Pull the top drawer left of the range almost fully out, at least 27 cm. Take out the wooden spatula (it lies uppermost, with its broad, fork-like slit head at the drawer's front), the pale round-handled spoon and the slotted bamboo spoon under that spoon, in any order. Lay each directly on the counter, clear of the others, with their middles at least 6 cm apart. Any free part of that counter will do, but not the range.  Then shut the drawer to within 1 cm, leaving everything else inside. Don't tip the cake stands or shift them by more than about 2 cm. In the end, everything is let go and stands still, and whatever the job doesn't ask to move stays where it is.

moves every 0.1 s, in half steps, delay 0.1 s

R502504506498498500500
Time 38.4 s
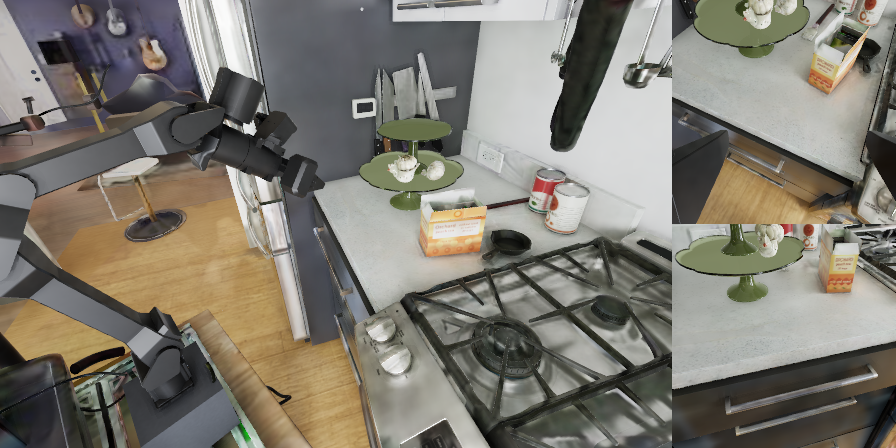C532 R482566397559562552567498426086

R509520521490494499500
R520540541480488497500
R526562561470480496500
R525584579462474494500
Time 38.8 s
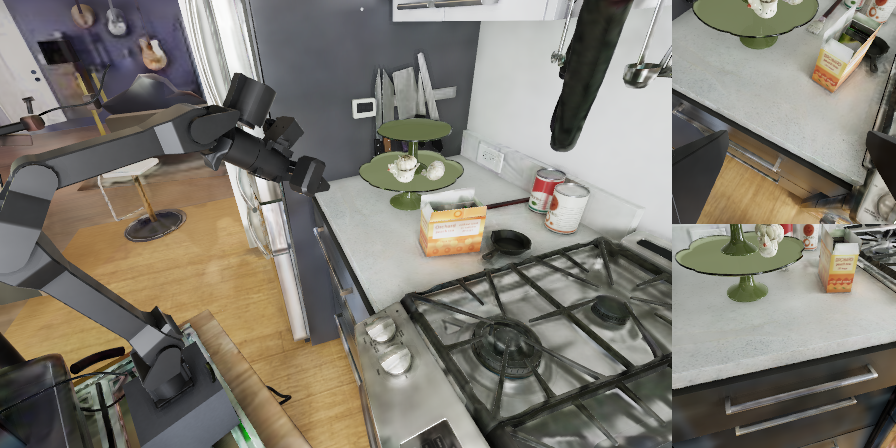C532 R485574404556567549573489432086

R521604591455470493500
R514622597451466491500
R502636598449460489500
R490646597447458489500
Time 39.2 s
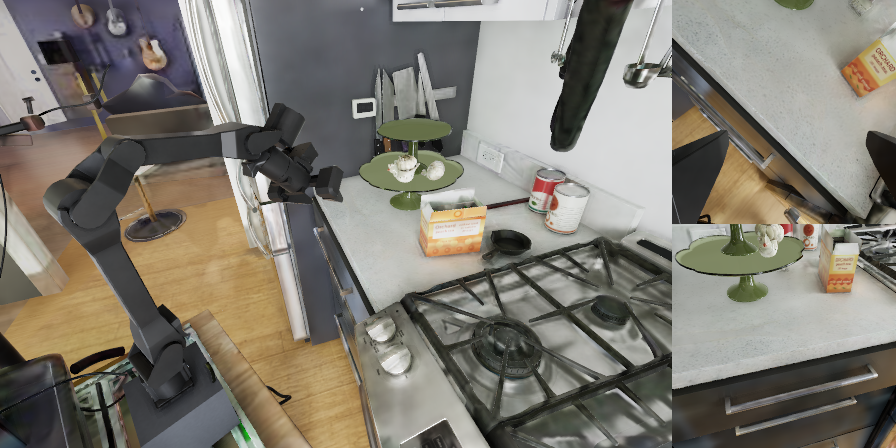C532 R487598423549579537585467459086

R477652589447456489500
R469652578449456489500
R462644562453458489500
R459630547459462488500
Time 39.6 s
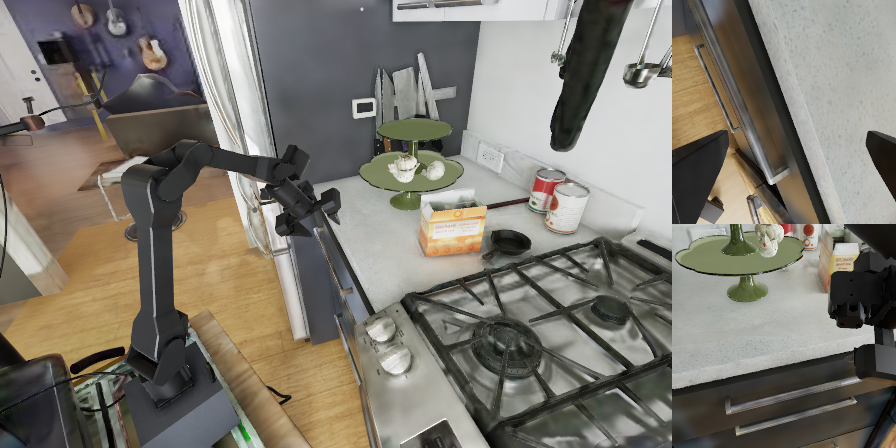C532 R481629438546586523588453500086

R462608534465468490500
R469580522474476494500
R483546513486486495500
R492518506496494498500
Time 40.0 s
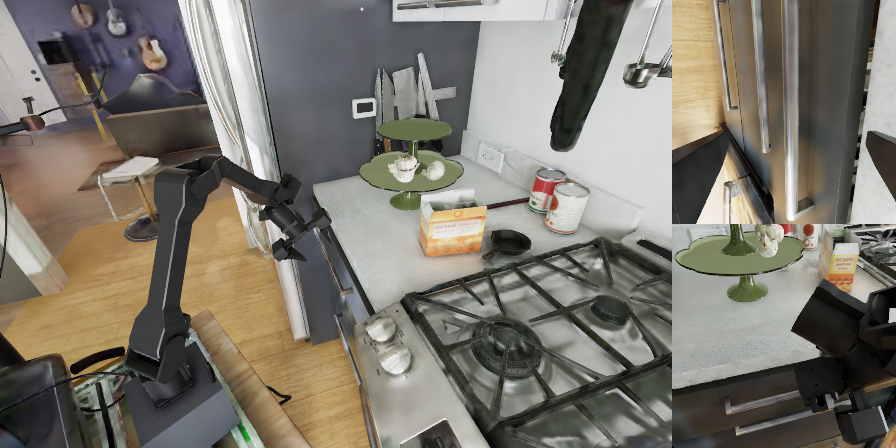C532 R474646443547587515584451525086

R498504502
hold
hold
hold
R506510502500500500460
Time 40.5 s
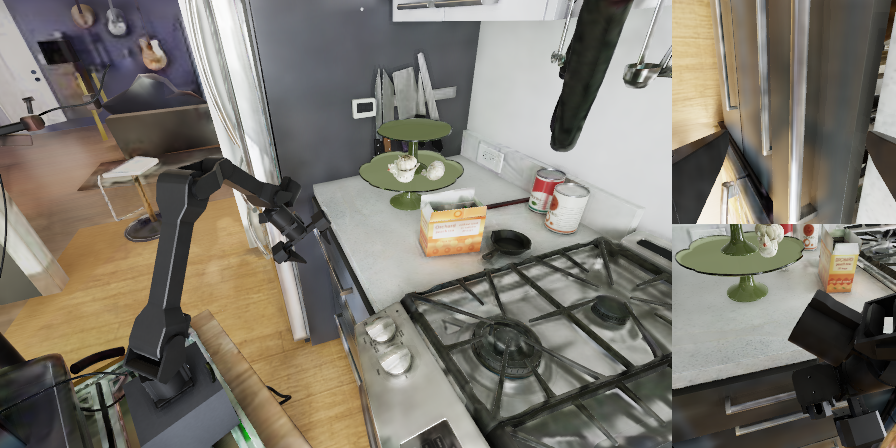C532 R474646443547587515583451525086

R512520505500500500460
R516522505500500498460
R514518505500500498481
R512518505
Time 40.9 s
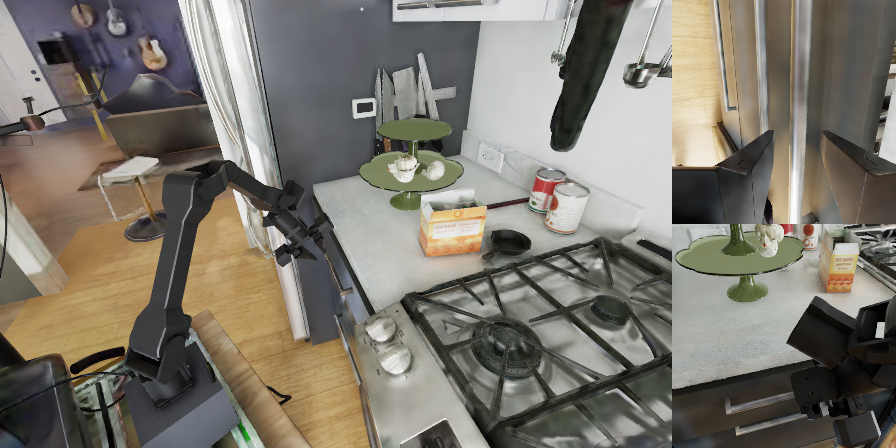C532 R477650443547587515583450525030

R514518505
R512516503
R510512503
R508512504
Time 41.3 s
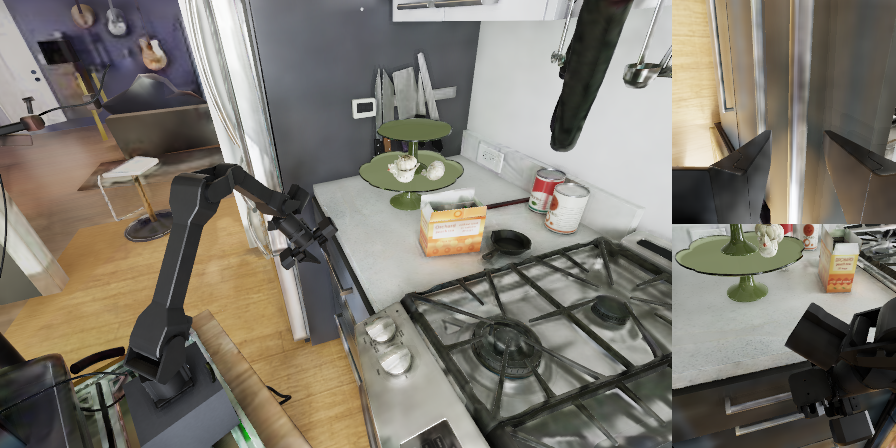C532 R479654444547587514583450525032

R506510504
R506508502
R506506504
R506508504
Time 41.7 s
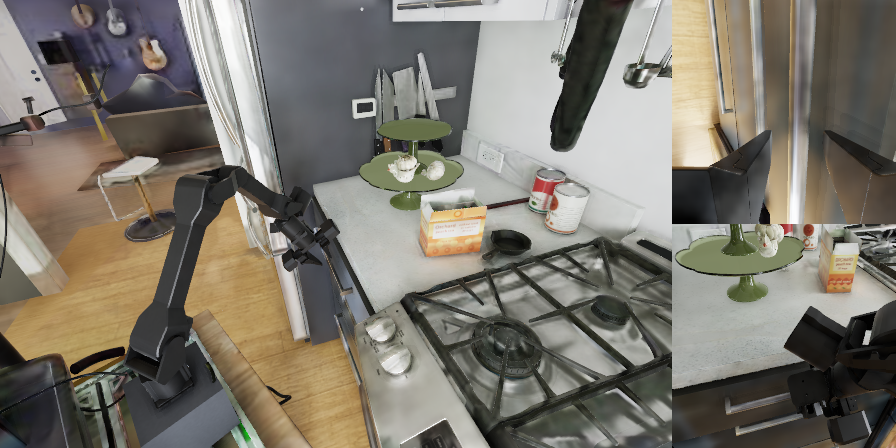C532 R480656444547587515583450525032

R504508504
R502508502
R504508502
R506508502
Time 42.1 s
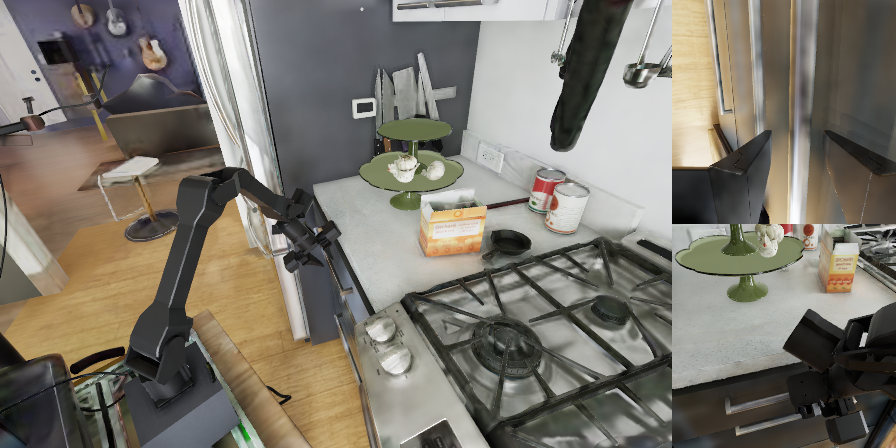C532 R481657445547587515583450525032

R506508502
R506506502
R506508502
R504508504
